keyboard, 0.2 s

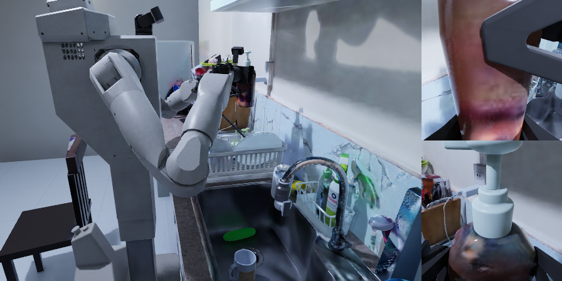R 146 145 1211, 53 9 85, 85 0 -53, 74. L 136 225 1229, 83 11 -55, -56 1 -83, 48. Camera 826, 0 34 94, 100 0 0

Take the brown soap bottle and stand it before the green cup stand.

R> x41 L> x43
